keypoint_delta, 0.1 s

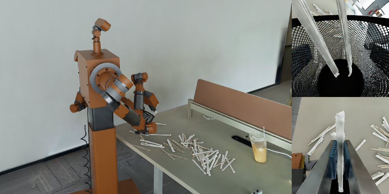R 48 724 1756, 41 84 36, 65 0 -76, 8. L 2 782 1724, 70 41 -59, -25 -63 -73, 88. Base. Camera 895, 0 34 94, 100 0 0

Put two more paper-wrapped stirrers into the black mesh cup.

R496504496507499495496499507 L500500500503509510496492490 B500500500
